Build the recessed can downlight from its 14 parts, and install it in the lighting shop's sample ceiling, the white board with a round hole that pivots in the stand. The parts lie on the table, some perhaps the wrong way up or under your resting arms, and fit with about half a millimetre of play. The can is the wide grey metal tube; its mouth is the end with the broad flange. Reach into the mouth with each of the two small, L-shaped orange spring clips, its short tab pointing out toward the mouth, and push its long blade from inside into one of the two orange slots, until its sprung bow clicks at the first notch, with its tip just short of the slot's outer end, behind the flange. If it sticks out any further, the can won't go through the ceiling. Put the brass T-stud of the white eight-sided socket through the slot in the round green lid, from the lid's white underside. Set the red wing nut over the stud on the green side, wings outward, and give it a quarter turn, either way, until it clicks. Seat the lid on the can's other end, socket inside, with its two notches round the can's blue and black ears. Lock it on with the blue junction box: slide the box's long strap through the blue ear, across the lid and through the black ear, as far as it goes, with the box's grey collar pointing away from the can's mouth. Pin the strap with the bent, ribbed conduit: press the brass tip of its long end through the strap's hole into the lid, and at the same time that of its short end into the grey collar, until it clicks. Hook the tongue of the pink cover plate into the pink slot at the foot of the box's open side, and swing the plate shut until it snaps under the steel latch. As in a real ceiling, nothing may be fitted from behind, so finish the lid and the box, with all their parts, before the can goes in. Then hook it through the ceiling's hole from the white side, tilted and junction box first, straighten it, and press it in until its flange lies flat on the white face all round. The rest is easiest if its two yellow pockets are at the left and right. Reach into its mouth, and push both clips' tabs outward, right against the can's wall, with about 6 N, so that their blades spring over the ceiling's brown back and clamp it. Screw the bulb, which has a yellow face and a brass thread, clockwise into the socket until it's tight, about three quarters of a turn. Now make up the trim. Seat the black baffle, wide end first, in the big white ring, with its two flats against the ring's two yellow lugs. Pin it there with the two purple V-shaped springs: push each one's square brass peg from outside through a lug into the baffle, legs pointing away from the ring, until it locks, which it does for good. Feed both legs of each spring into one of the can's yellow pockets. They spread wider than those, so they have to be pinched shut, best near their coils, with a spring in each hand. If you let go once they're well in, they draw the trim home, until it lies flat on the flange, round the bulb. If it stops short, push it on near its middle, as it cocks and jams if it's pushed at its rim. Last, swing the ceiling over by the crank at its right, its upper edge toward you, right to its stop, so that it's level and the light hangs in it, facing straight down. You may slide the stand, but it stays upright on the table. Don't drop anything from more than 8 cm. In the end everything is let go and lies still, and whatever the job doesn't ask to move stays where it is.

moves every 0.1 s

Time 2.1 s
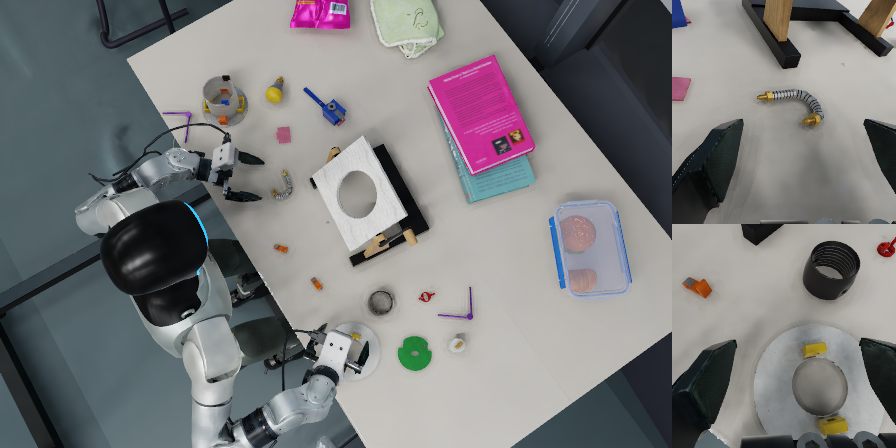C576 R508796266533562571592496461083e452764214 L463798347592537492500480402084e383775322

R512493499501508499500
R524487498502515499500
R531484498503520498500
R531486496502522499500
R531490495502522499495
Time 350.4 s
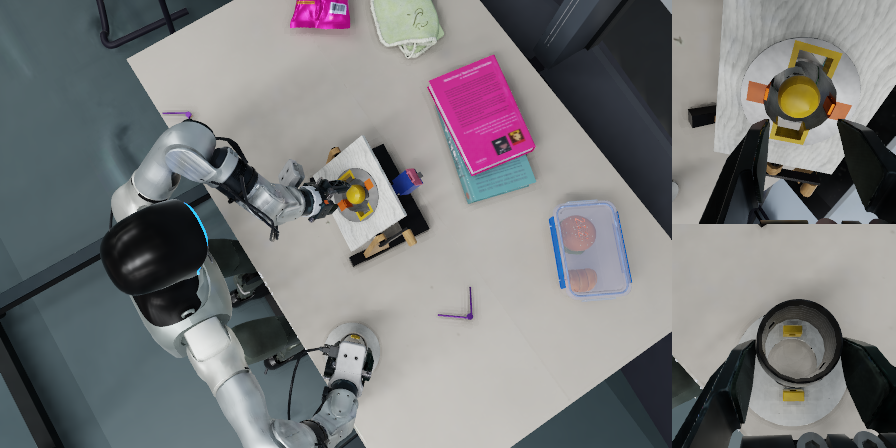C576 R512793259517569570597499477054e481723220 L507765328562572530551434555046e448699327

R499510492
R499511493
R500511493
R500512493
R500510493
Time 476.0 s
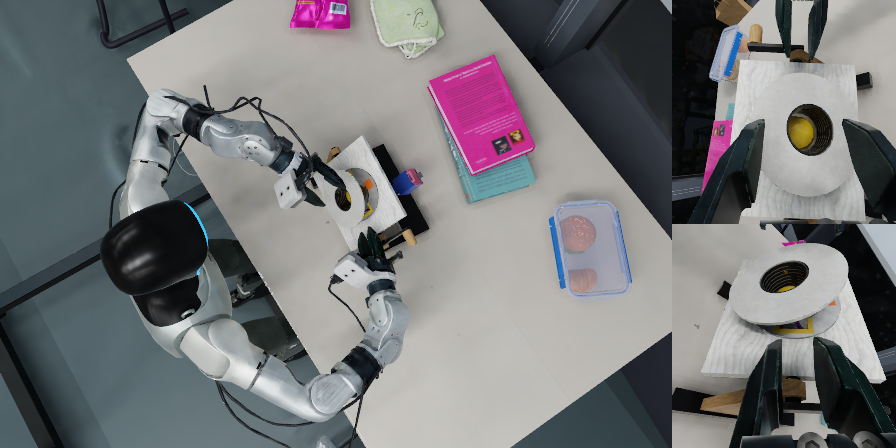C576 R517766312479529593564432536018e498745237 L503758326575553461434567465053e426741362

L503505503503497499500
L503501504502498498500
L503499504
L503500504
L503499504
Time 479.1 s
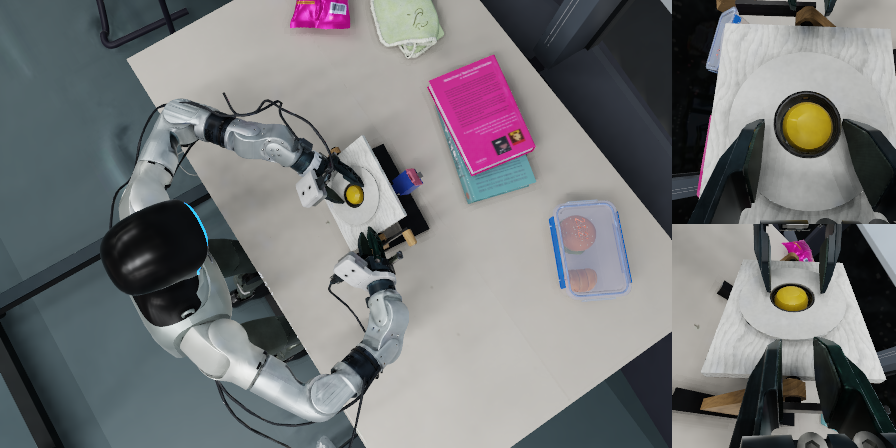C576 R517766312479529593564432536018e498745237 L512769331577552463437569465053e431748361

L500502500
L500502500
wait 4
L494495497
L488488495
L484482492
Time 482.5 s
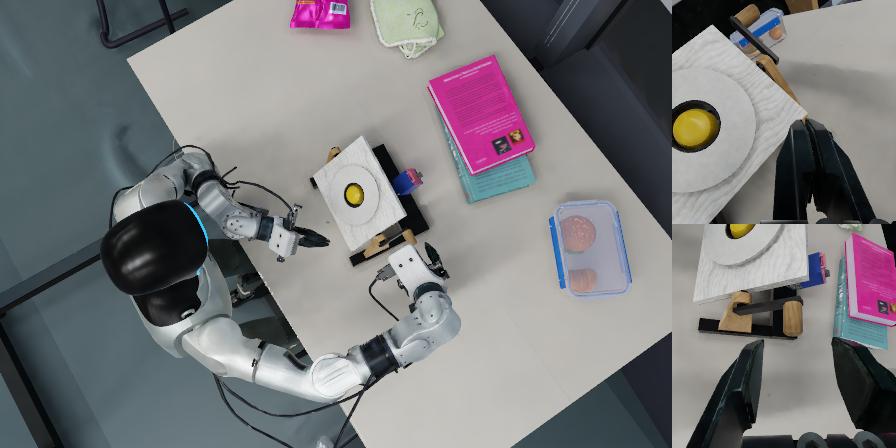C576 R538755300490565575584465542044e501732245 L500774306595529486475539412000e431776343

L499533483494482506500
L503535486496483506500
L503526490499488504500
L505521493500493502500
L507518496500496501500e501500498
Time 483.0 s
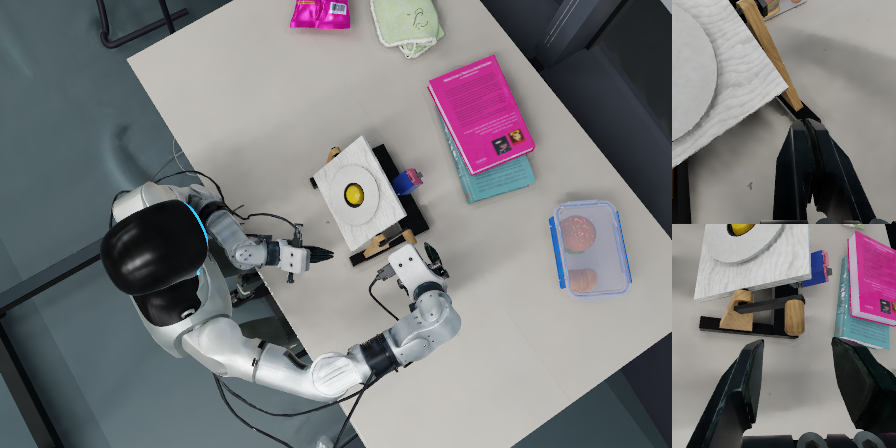C576 R538755300489566574583465543044e501732246 L502785304594535504492533406000e432783330

L507518495500498501500e502500499
L506515493499499501500
L504512492499500501500
L503509492499500500500
L502508492500500500500
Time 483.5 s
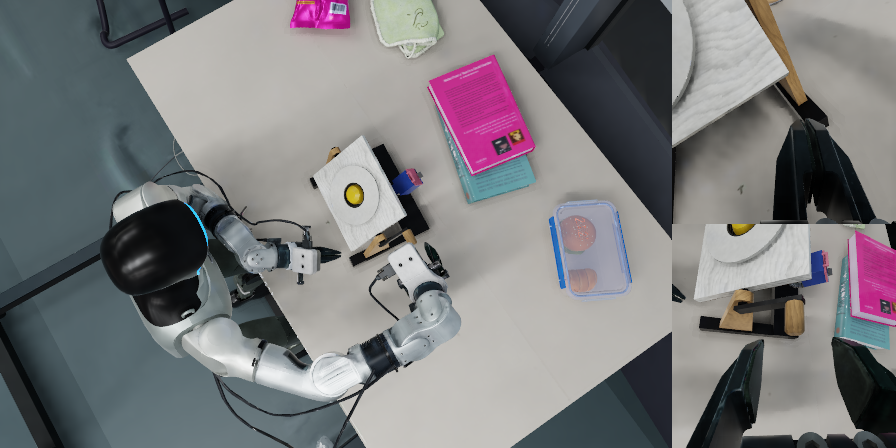C576 R538755300489566574583465543044e502732246 L506791305592537510497533406000e432783330

L502507491
L501507491499501501500
L501507492
L500504491
L499501492
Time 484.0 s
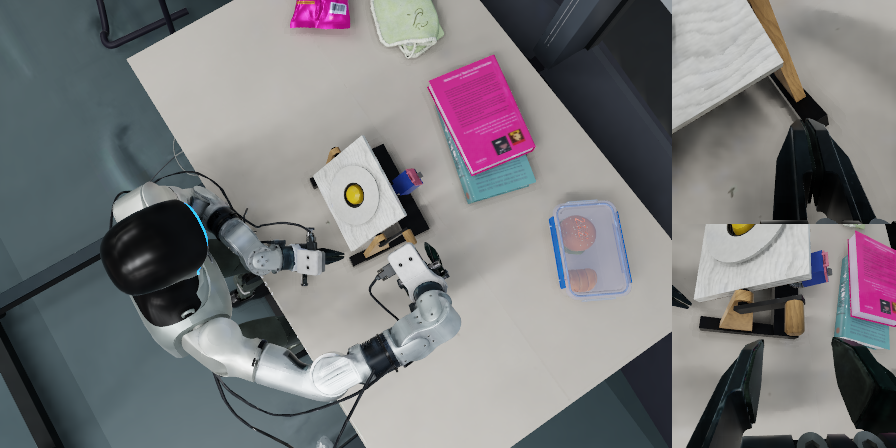C576 R538755300489566574583465543044e502732246 L507795305591539511498532405000e433783329

L498499492
L498498491
L498498491
L498498491
L498499493
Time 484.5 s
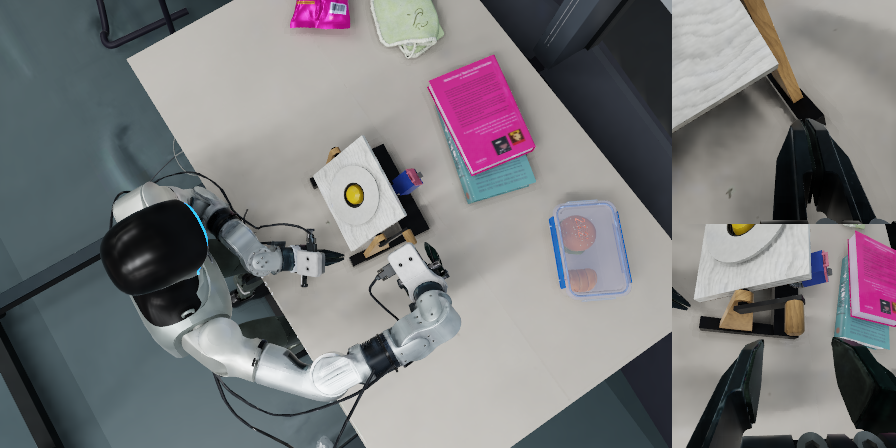C576 R538755300489566574583465543044e502732246 L507795304592538511498532405000e433783329

L498499495
L499500497
L499500498
hold
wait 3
R499506507 L507504501500499500500
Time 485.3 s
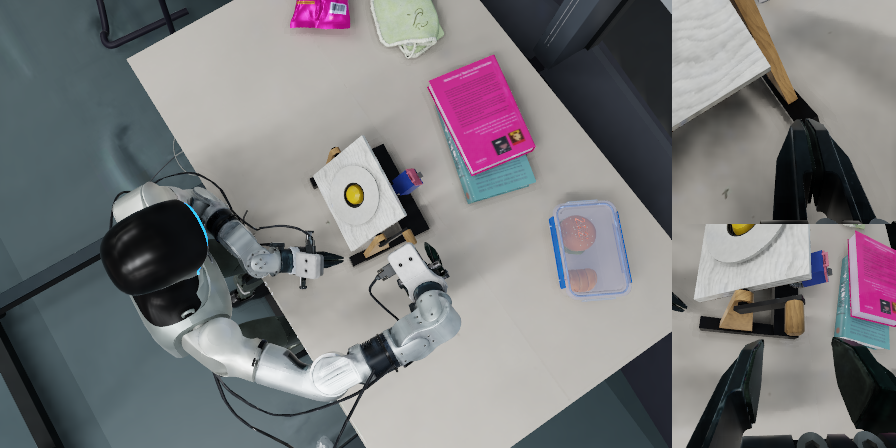C576 R538755301489566574583465543044e502732246 L507794303592538509497532405000e433783328

R498512514 L514509502
R498516517500501501490 L517511503
R498517515499501501490 L514510504
R499513512499501500495 L510507503
R500511508 L506508502
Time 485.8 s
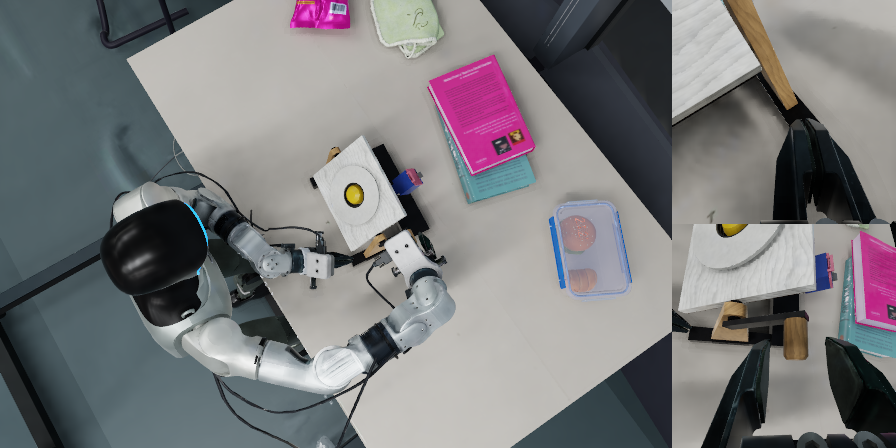C576 R537761307490566574583465543035e502734249 L512799304592538510497532405000e435782328

R500509507 L504508501
R500506504 L503506501
R500504501 L502506501
R501502499 L502507501
R501502499 L502508501
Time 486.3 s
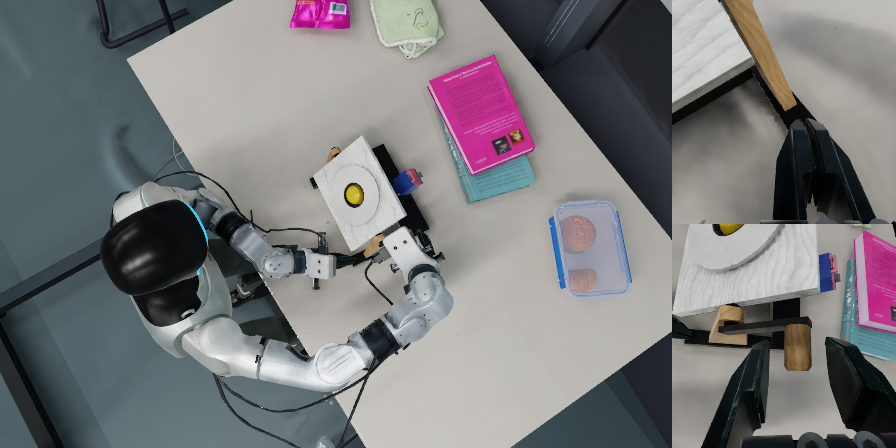C576 R537762309490567574583465543035e502735250 L513800304593536510498531405000e435782328

R501501499 L501511502
L500514503
L499514503502500502500
R501501499500501501472 L498515504502500503500
R500501499500500500472 L497515504502500505500
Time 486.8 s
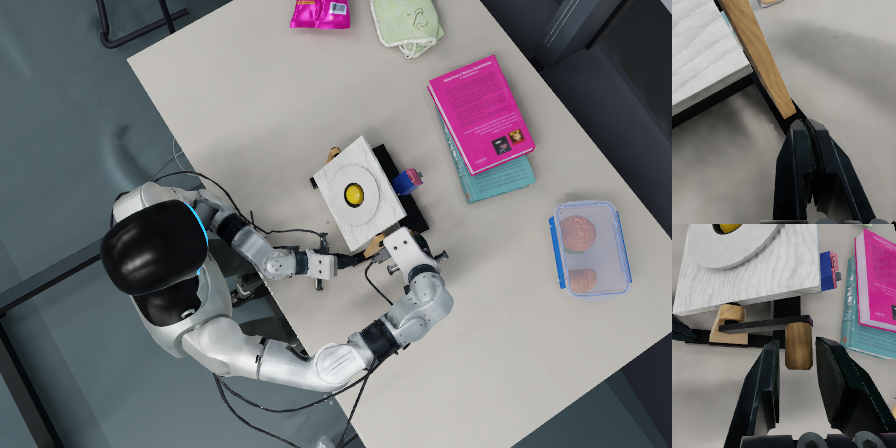C576 R537763309490567574584465543020e502735250 L515800304594532510500530405000e435783327

R500500500500500500486 L496515504502500506500
R499500499500500501490 L495515504503500506500
R500500499500500501490 L496514504502500506500
R500500499500500500490 L496514504502500506500
L496514504502500506500
L496514504502500505500
L495514504502500505500
L496514504502500505500
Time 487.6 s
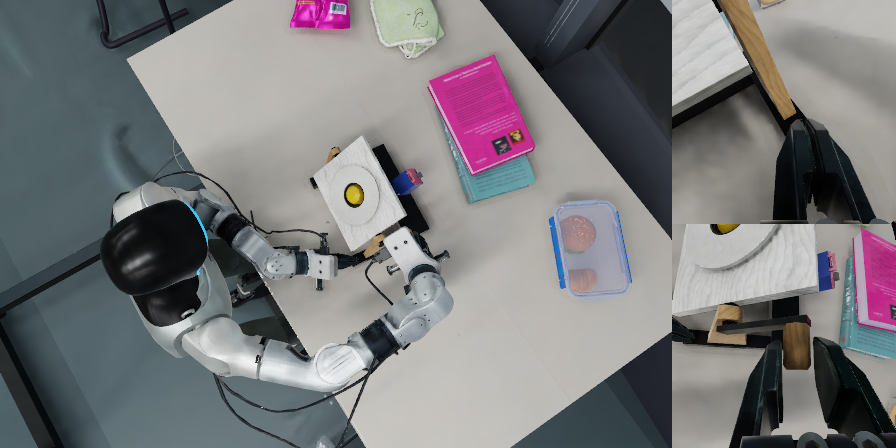C576 R537763309490566574584465542018e502735250 L515800304594532510500530405000e435783327

L495515504502500506500
L496514504502500506500
L496513504502500505500
L496514504502500505500
L496514504502500505500
L496513504502500505500
L495513504502500505500
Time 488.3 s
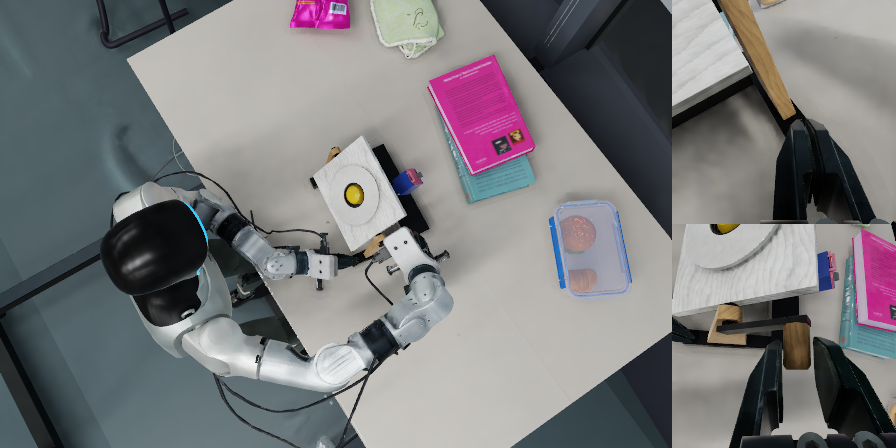C576 R537763309490566574584465542018e502735249 L515800303594532510500530405000e435783327

L495513504502500505500
L496513504502500505500
R495497497498500504490 L496514504502500505500
R489494495496500508490 L495514504502500505500
R484492493495500511490 L495513504502500505500
R482492492494499512490 L495513504502500505500
R481495491494499512490 L495514504502500506500
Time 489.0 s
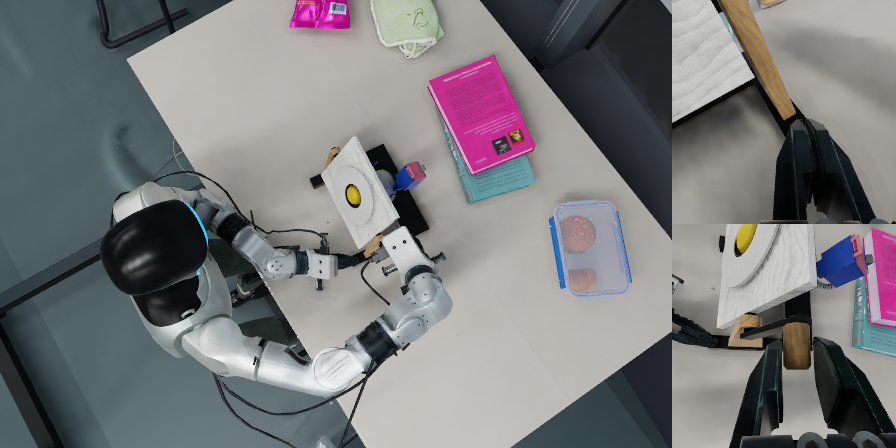C576 R533759307484568572587475543018e502732247 L515800303594532510500530405000e435782327

R481497491494499512490 L495514504502500506500
R480500491494499512490 L495514504503500506500
R479502491493499512490 L495514504502500505500
R479505490493499513490 L495514504502499505500
R479507490493499513490 L496514504502499505500
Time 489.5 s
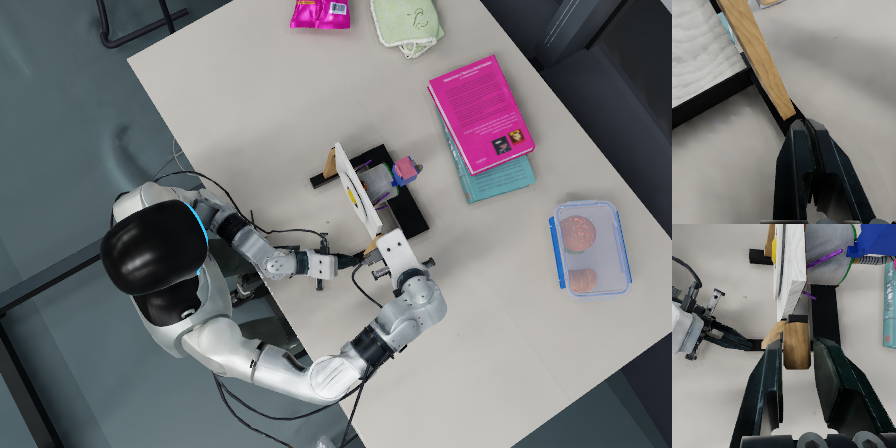C576 R526758303475569567589490544018e501730244 L515800303594532510500530405000e435782327

R479510491493499513490 L495514504502500505500
R479513491493499513490 L495513504502500505500
R480515491492499514490 L495513503502500505500
R480517492492499514490 L496513504502500505500
R482520492492499514490 L495514504502500505500
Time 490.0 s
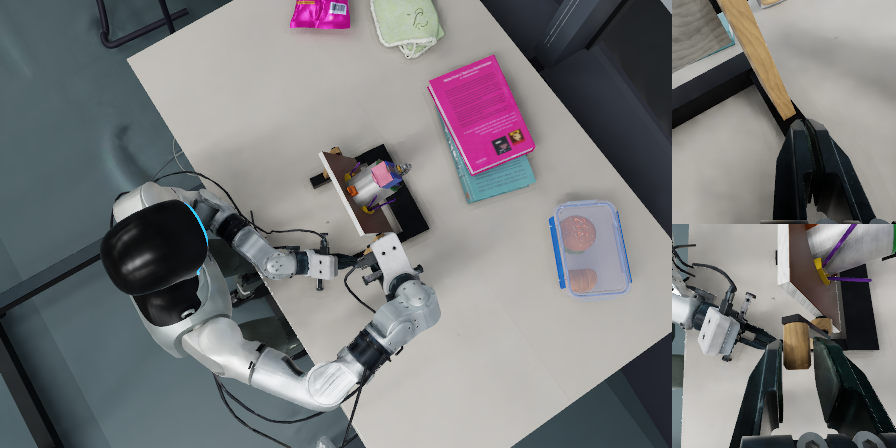C576 R520760300464569563590506544018e500730242 L515800303594532510500530405000e435783327

R483522493492499514490 L495514504502500505500
R486523494492499513490e502503505 L495513504502500505500
R488525496492499513490e503503507 L495514504502500506500
R491527497492499512490 L495513504502500505500
R493526498493499510490 L495514504502500505500
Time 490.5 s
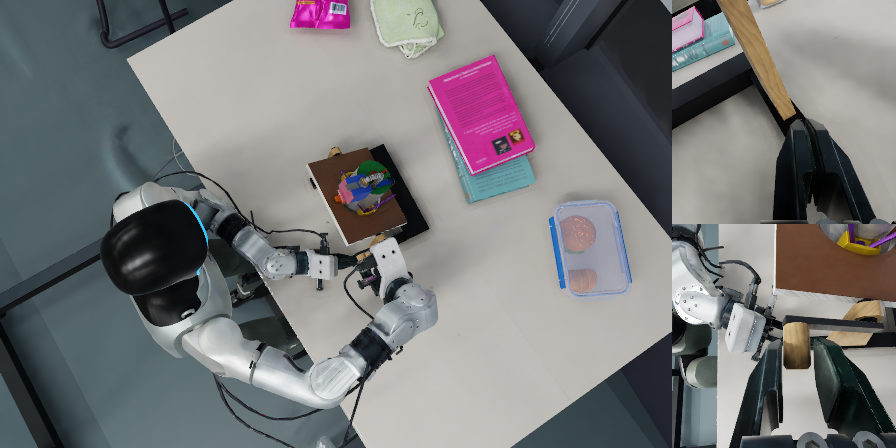C576 R515767298451566557586527543018e501731243 L515800303594532510500530405000e435782327

R496520500495499506490 L495513504502500505500
R499517501496500503490 L496513503502500505500
R500516502497500502490 L496513503502500505500
R500516502 L495514504502500505500
R500513502 L495514504502500505500
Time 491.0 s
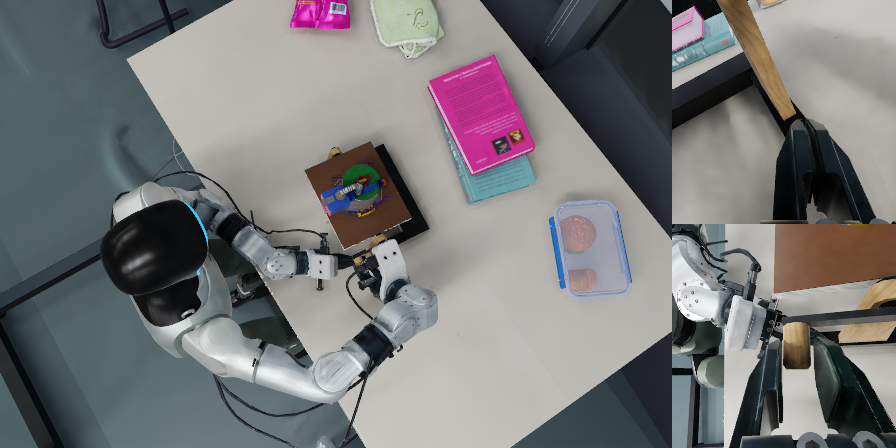C576 R514772297446564555584534542018e501734245 L515800303594532510500530405000e435782327

R500512502 L495513504502500505500
R500514502 L495514504502500506500
R500515502 L495514504502500506500
R500514502 L495514504502500506500
R500514502 L495514504502499505500
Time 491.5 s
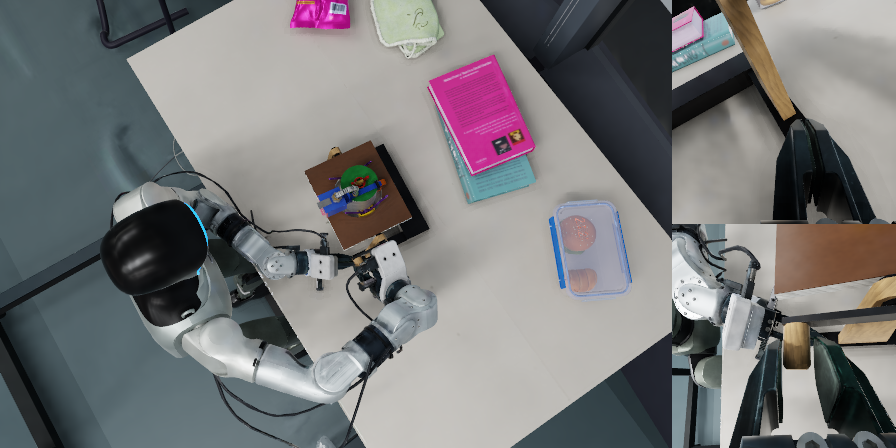C576 R514773297446564555584533543019e501734245 L515800303594532510499530405000e435782327

R500514502497500499490 L495514504502499505500
R500514502497500499490 L495514504502499505500
R500514502497500499490 L495514504502500505500
R500514502497500499490 L495513504502500505500
R500514502497500499490 L495513504502500505500
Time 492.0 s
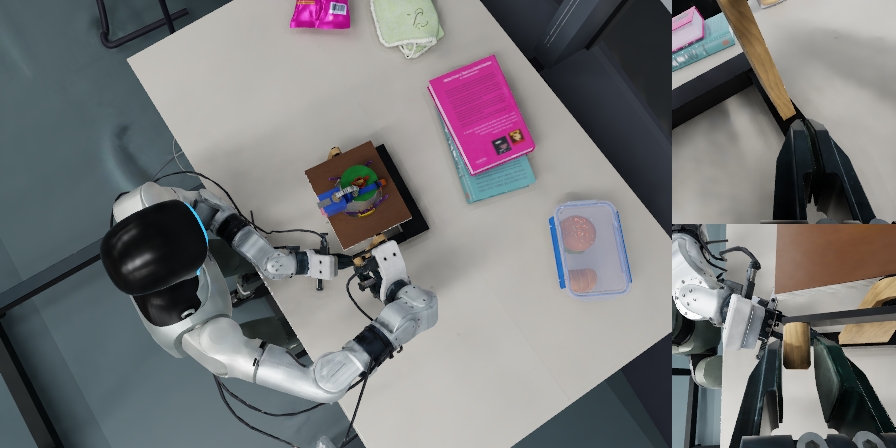C576 R514773297446563555583534544019e502734245 L515800303594532510500530405000e435783327

R500514502497500499490 L495514504502500505500
R500514502497501499490 L495513504502500505500
R500514502497501499490 L496513503502500505500
R500514502497501499490 L496513503502500505500
R501514502497501499490 L495514504502500506500
R501514502497501498490 L495514504502500505500
R500514502497501498490 L495514504502500505500
R500514502497501498490 L495514504502500505500
R501514502497501499490 L495514504502500506500
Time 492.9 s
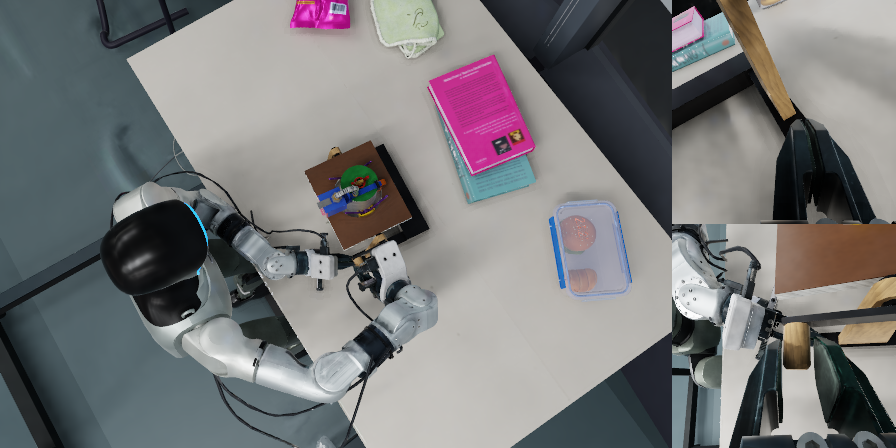C576 R514773297446563555583533544019e502735245 L515800303594532510500530405000e435783327

R501514502496501499490 L495513504502500505500
R500514502496501499490 L495514504502500506500
R500514502496501499490 L495513504502500505500
R500514502496501499490 L495514504502500505500
R501508501498500499490 L496513504502500505500
R500503500500500500490 L496513503502500505500
R500503500500500500521 L495514504502500505500
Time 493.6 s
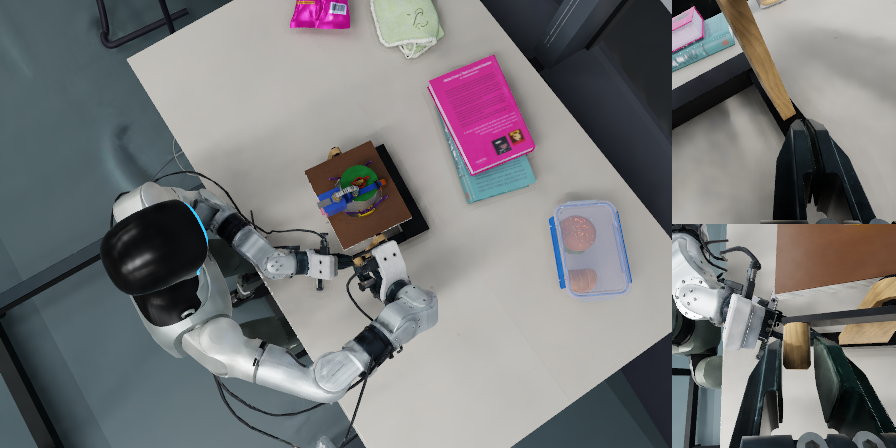C576 R514773297446563555583534544021e502735245 L515800303594532510500530405000e435782327

R500504501500500499521 L495514504502500505500
R500503502500500499514 L495513504502500505500
R500501504 L495514504502499506500
R501501504 L495513504502499505500
R501501504 L495514504502499505500
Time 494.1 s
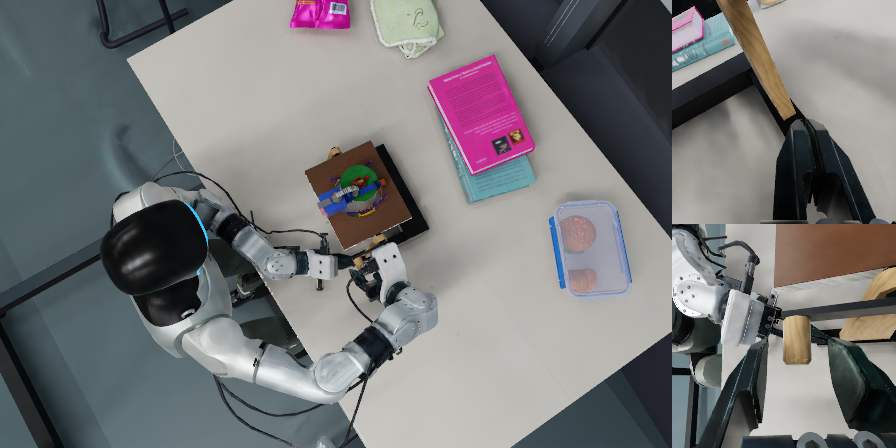C576 R514774296446564555583534543038e501735245 L515800303594532510500530405000e435782327

R500501503 L495514504502500505500
R506494497499503497505 L495514504502500505500
R511488491499506494505 L495514504502500505500
R514483487498508492506 L497509503502500504500
R514483487498508493500 L498504502501500503500
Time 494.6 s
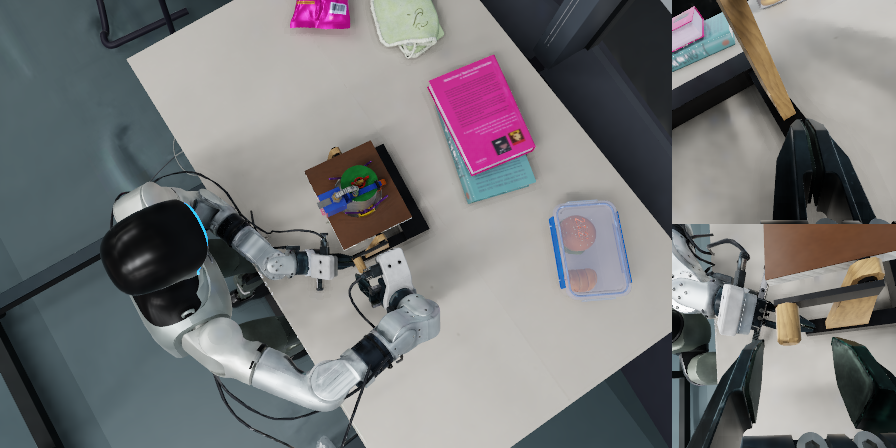C576 R518770293455568558589528536045e500732242 L515800303594532510500531405000e435783327

R513483487499508493507 L499500502501500502500
R514483486499508493505 L500496501500500501500
R509489492499505495500 L500497501
R504495498 L494494500499500499517
L489491499499500499517
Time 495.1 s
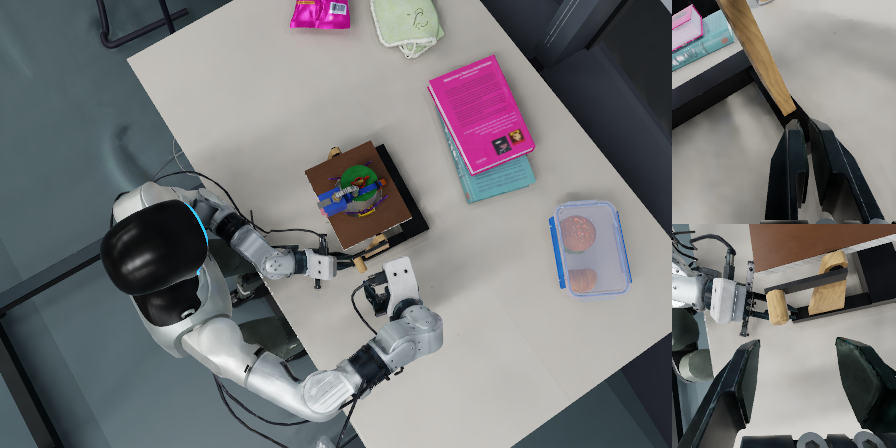C576 R522765289465572560593522529050e498728238 L513799304593534510498532405010e435783328

L489490498499500498511
L491490497498500498524
L492490498498500498524
L492491498499500498512
L493492497
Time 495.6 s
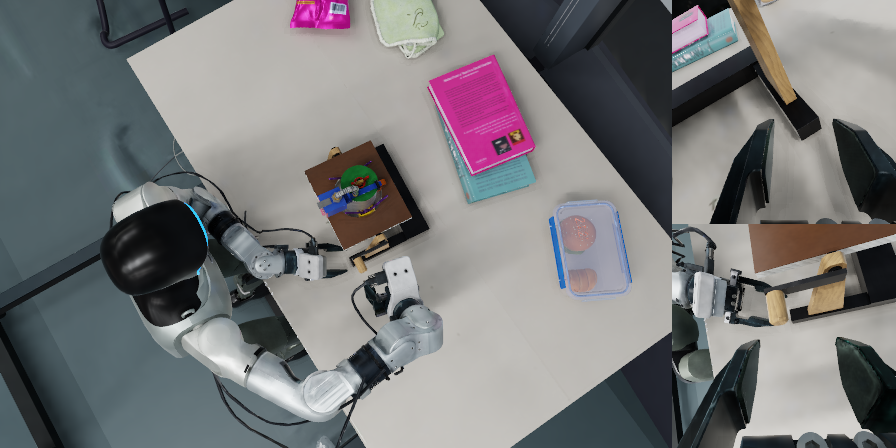C576 R522765289465572560593521529050e498728238 L509797303594534510498532405039e432783329

Re499494501 L493493497
Re499494501 L493493498
R499502499 L494493498
R500503497 L497494498
L499495499
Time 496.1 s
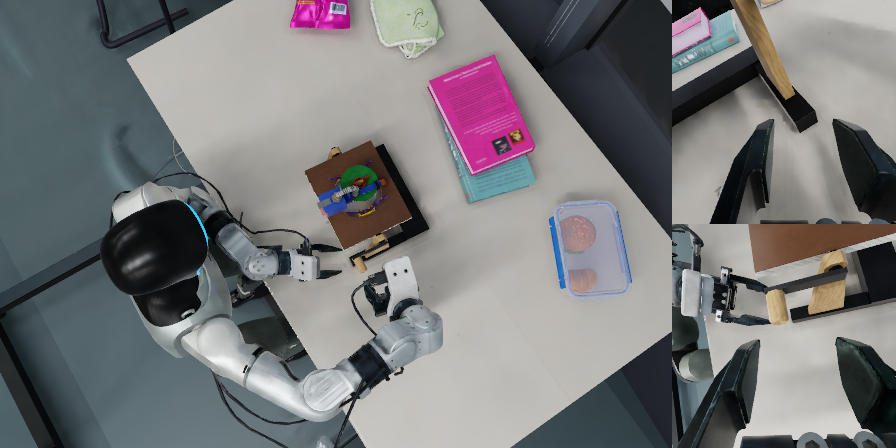C576 R522765289465572560593522529050e498727238 L506796303594533510499532405039e430784329

L500496499
L500496499
L500496499
L501496499
L501497499
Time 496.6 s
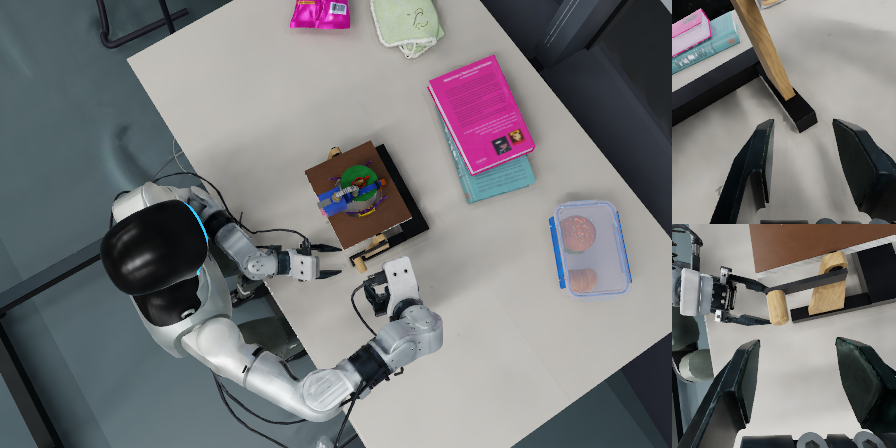C576 R522765289465572560593521529050e498727238 L506796303594533510499532405039e430784329

L501498500
hold
hold
hold
hold
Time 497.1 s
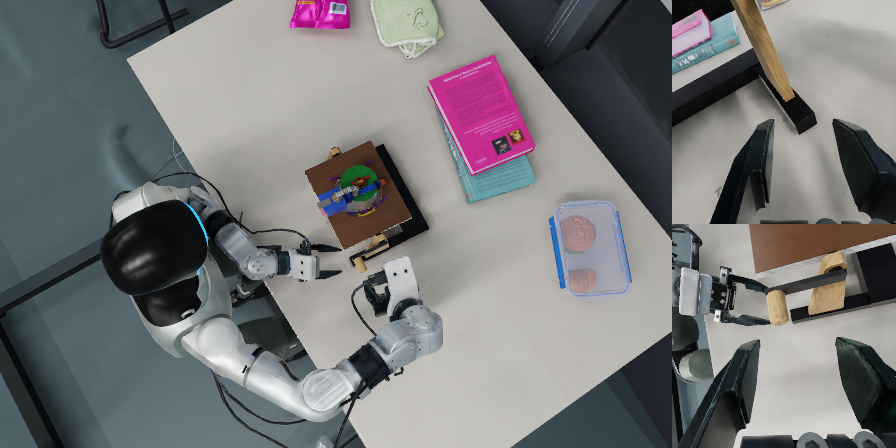C576 R522765289465572560593521529050e498727238 L506796303594533510499531405039e430784329

hold
hold
hold
hold
hold
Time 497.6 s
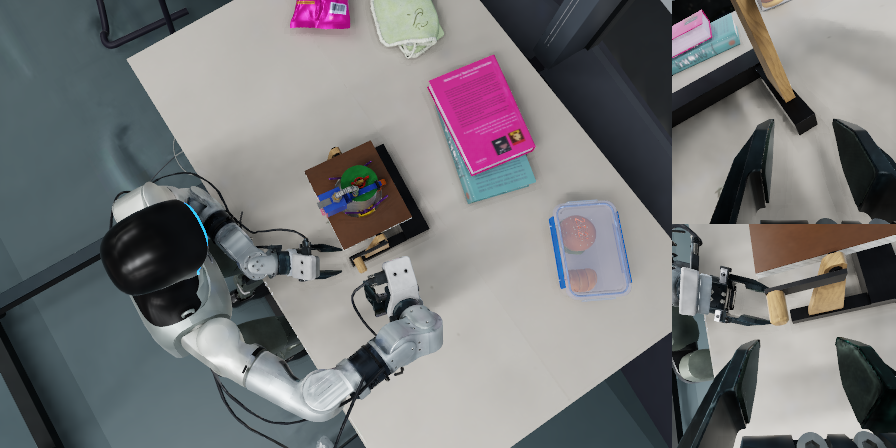C576 R522765289465572560593521529050e498727238 L506795303594533510499531405039e430784329

hold
hold
hold
hold
hold
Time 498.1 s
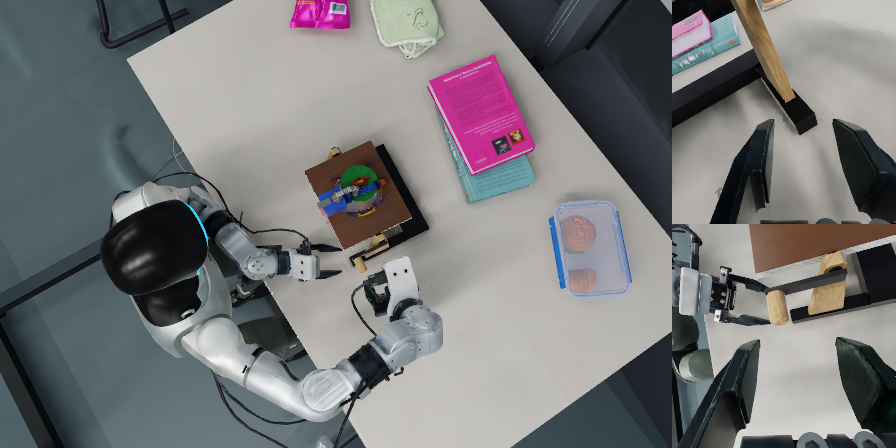C576 R522765289465572560593521529050e498727238 L506795303594533510499531405039e430784329

done
